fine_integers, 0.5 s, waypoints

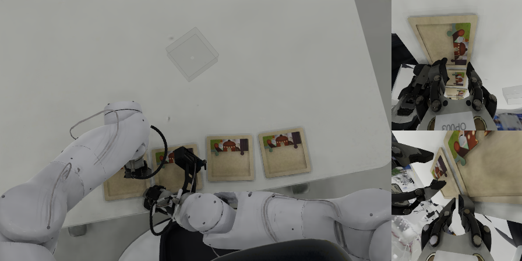R 340 136 15, 43 57 -70, -42 -56 -71, 6. L 418 144 27, -6 0 -100, 100 -5 -6, 42. Camera 131 59 1392, 24 -4 -97, -18 -98 0
34001,13551,1534,-22522,7534,-3146,554,41791,14442,2658,-22414,-21378,667,4194

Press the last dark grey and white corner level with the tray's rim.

34307,13813,2420,-22581,7544,-3144,724,41921,14451,2804,-22419,-21406,677,4204
